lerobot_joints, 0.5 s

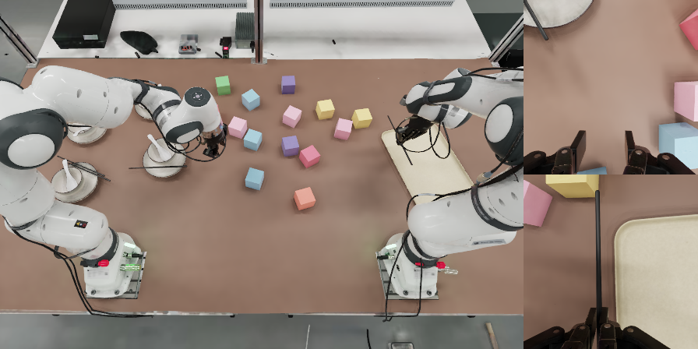R joints -4 -3 -5 -150 17 143 -34, 414 -559 119, -4 18 -98, 20 -96 -19, 6. L joints -12 7 -34 -139 17 151 -124, 370 154 133, 13 -5 -99, 89 -43 14, 42. Camera -242 -7 1119, 45 0 -89, 0 -100 0
{"right_j1.pos": -3.6, "right_j2.pos": -2.7, "right_j3.pos": -5.2, "right_j4.pos": -149.8, "right_j5.pos": 17.1, "right_j6.pos": 142.9, "right_j7.pos": -33.8, "right_grip.pos": 7, "left_j1.pos": -11.8, "left_j2.pos": 7.3, "left_j3.pos": -34.1, "left_j4.pos": -138.6, "left_j5.pos": 17.1, "left_j6.pos": 151.2, "left_j7.pos": -124.4, "left_grip.pos": 49}

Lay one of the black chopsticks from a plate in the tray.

{"right_j1.pos": -8.1, "right_j2.pos": -2.6, "right_j3.pos": -9.2, "right_j4.pos": -151.4, "right_j5.pos": 7.9, "right_j6.pos": 146.4, "right_j7.pos": -38.0, "right_grip.pos": 0, "left_j1.pos": -9.8, "left_j2.pos": 1.9, "left_j3.pos": -33.5, "left_j4.pos": -142.2, "left_j5.pos": 7.7, "left_j6.pos": 148.1, "left_j7.pos": -125.8, "left_grip.pos": 43}
